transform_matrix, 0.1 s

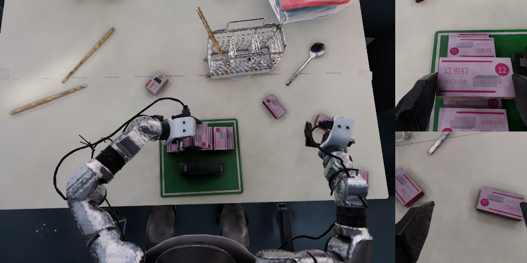R 327 -348 83, 77 -13 -62, -16 -99 1, 82. L 305 -7 75, 2 -82 -57, -100 -2 0, 68. Camera 149 7 863, 21 -1 -98, -1 -100 1
right matrix: 0.612 -0.164 0.773 0.327 -0.098 -0.986 -0.132 -0.348 0.785 0.005 -0.620 0.083; gripper: 0.082
left matrix: 0.011 -1.000 0.015 0.305 -0.570 -0.019 -0.821 -0.007 0.822 0.000 -0.570 0.075; gripper: 0.068

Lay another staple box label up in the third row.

right matrix: 0.632 -0.282 0.722 0.336 -0.185 -0.959 -0.213 -0.371 0.752 0.001 -0.659 0.080
left matrix: 0.010 -1.000 0.013 0.303 -0.569 -0.016 -0.822 -0.006 0.822 0.001 -0.570 0.065; gripper: 0.056
